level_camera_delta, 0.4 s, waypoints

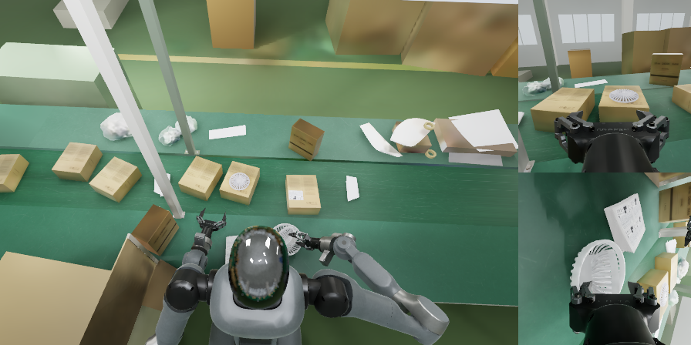R 188 1312 475, -65 66 38, -57 -75 34, 69. L -201 1237 597, 17 26 95, 98 3 -18, 102. Camera 1410, 1 83 55, 100 -1 0

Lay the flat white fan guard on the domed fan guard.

R533452478500499499501
